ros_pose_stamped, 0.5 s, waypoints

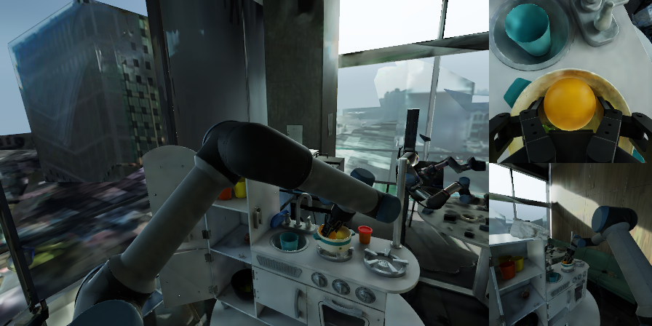R 771 -96 66, 11 40 -91, 97 -26 1, 60. Camera -84 -367 585, 77 60 -24, 60 -80 -7
pose: {position: {x: 0.7712, y: -0.0959, z: 0.0658}, orientation: {x: -0.773, y: -0.597, z: -0.172, w: 0.128}}
gripper: {position: 0.0601}

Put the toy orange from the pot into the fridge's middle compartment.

pose: {position: {x: 0.7690, y: -0.0949, z: 0.0617}, orientation: {x: -0.773, y: -0.598, z: -0.166, w: 0.130}}
gripper: {position: 0.0203}
